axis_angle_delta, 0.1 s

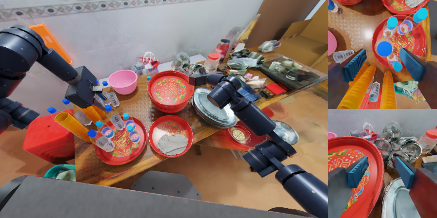R 763 -114 285, 81 31 -50, 37 -93 2, 44. L 471 345 299, 13 -20 -97, -94 -33 -6, 57. Base. Head 7 53. Camera 154 11 715, 60 7 -79, 12 -99 0

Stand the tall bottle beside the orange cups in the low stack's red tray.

right position: 0.0 0.0 0.0; gripper: 4.4
left position: 0.0 0.0 0.9; gripper: 5.6
head: 0.0 -0.1
